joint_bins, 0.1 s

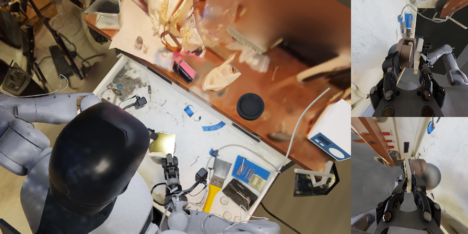R joints -17 -45 -54 -120 33 -34 -63, 267 -45 138, 72 67 -18, -13 -12 -98, 11. L joints 74 -41 -38 -99 -30 -14 -31, 293 46 120, 22 -94 -26, 6 -25 97, 46. Camera 37 -237 1659, 23 16 -96, 58 -81 0

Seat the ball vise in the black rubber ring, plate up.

132 130 127 126 130 128 132 0 129 129 127 124 128 131 132 1
